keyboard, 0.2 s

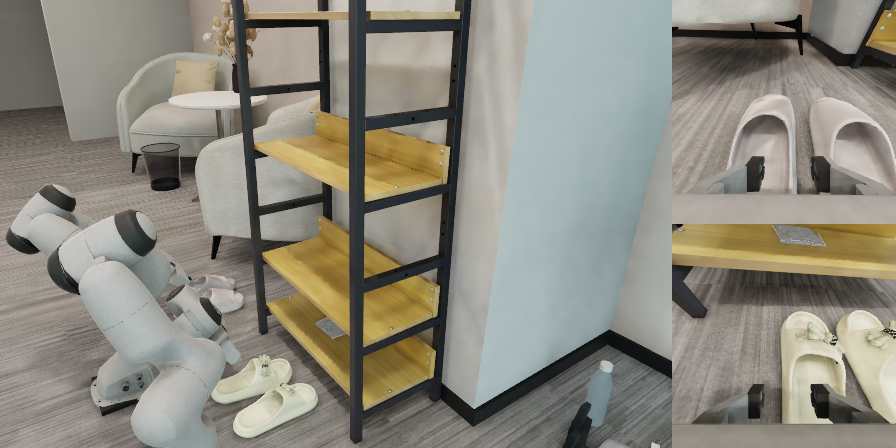R -309 951 1214, 49 86 16, 48 -11 -87, 41. L -572 961 1672, 62 72 31, 49 -5 -87, 39. Camera 1048, 0 39 92, 100 0 0

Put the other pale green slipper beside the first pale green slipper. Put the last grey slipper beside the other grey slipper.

R> a2 r43 k2 j3 z37 L> a5 r40 w4 k2 j4 z39
